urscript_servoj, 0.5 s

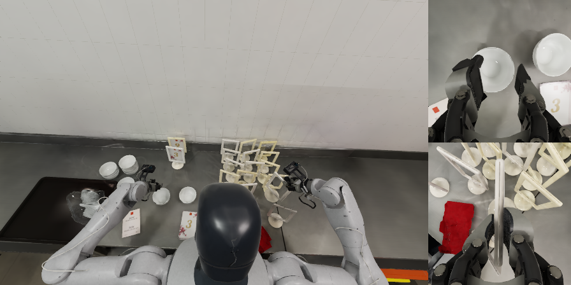R joints -108 -5 145 -112 15 -17 76, 401 -346 327, 53 44 -73, 64 -77 -1, 11. L joints 100 -9 -108 -121 -2 20 -54, 426 348 185, 56 -19 -80, -12 -98 16, 36. Camera -60 35 1157, 65 -1 -76, 3 -100 3
servoj([-1.8930, -0.0932, 2.5229, -1.9583, 0.2552, -0.2902, 1.3204]) # right
rq_move(232) # right
servoj([1.7446, -0.1493, -1.8931, -2.1091, -0.0415, 0.3556, -0.9367]) # left
rq_move(178) # left

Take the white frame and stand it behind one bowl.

servoj([-1.8183, 0.1704, 2.6122, -1.8402, 0.4803, -0.1934, 1.2664]) # right
rq_move(255) # right
servoj([1.6712, 0.0146, -1.8721, -2.2674, -0.0545, 0.3581, -0.7138]) # left
rq_move(167) # left
